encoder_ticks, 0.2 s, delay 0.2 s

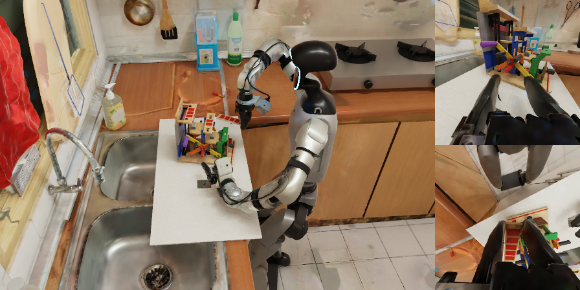R joints -124 -53 106 -16 30 -9 75, 220 -52 125, -3 1 -100, 31 95 0, 27. L joints -30 63 -70 14 -77 -43 -38, 313 119 66, 55 -84 -1, -84 -55 3, 39. Camera 143 1033 919, 12 -76 -64, -99 -16 0
642,1446,3252,1868,2391,1948,2898,27,1711,2769,1252,2210,1175,1559,1617,39

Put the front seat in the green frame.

636,1529,3215,1910,2381,1867,2916,0,1711,2769,1252,2210,1175,1559,1617,40
